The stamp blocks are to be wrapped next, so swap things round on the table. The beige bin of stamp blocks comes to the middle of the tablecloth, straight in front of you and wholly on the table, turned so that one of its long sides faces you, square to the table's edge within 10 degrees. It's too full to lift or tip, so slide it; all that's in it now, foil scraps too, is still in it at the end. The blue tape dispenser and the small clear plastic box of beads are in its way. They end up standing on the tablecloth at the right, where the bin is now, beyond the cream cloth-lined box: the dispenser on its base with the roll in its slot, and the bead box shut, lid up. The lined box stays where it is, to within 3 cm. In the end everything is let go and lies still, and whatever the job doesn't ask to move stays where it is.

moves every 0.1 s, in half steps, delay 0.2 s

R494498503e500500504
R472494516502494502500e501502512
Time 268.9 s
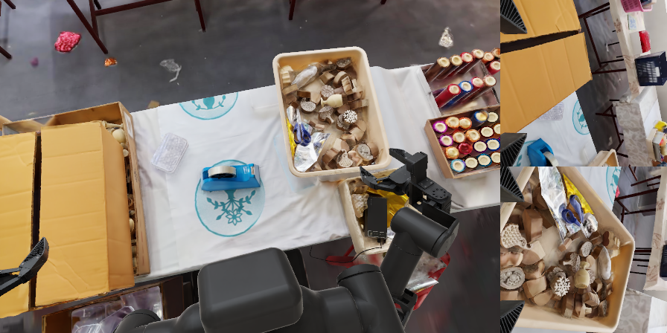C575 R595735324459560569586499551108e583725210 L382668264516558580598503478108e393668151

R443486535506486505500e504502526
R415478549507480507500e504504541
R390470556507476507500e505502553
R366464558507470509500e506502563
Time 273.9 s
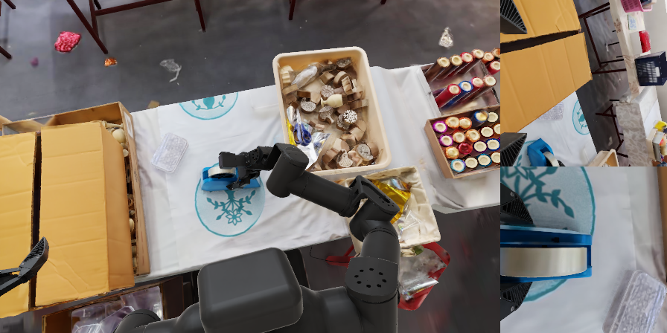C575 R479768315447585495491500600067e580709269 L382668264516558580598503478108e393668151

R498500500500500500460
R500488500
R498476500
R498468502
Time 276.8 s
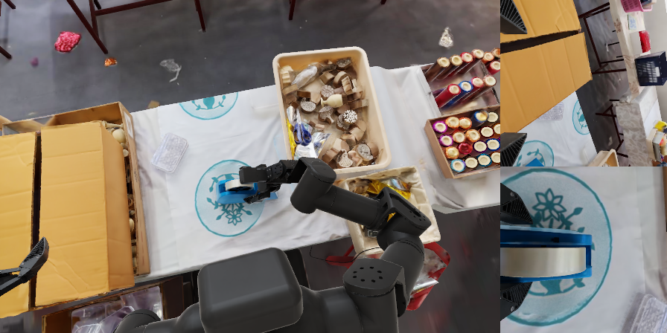C575 R496762300447585494488500599067e599705259 L382668264516558580598503478108e393668151

R550508462
R556506457498496500490
R552508462
R551506466
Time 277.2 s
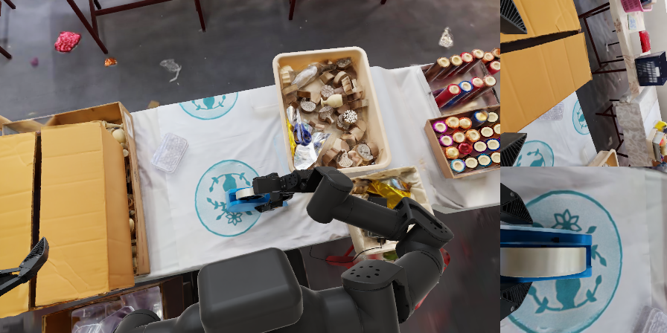C575 R507762293447584493485500599067e609700252 L382668264516558580598503478108e393668151

R558504461498498498490
R551508464
R553508465498498498490
R560506459
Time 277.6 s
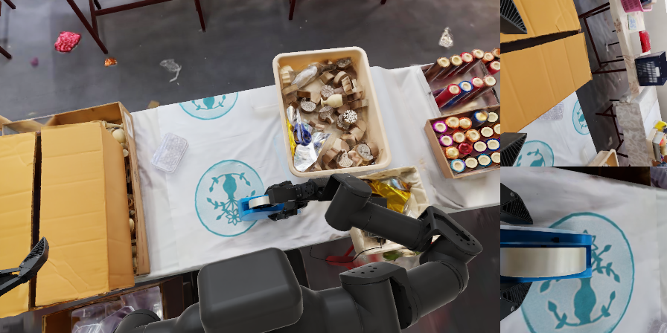C575 R517762287448585492484500599067e619690245 L382668264516558580598503478108e393668151

R557510465
R557510465498498498490
R562506461
R561512465496498496490
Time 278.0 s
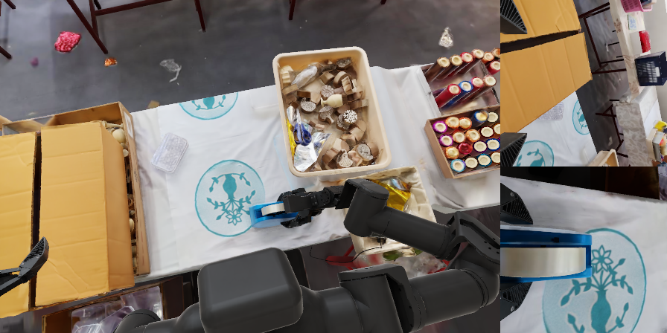C575 R526761281446584492483499598067e626674242 L382668264516558580598503478108e393668151

R565516466497496494490
R566512464
R561514469497498494490
R559520471496500496490
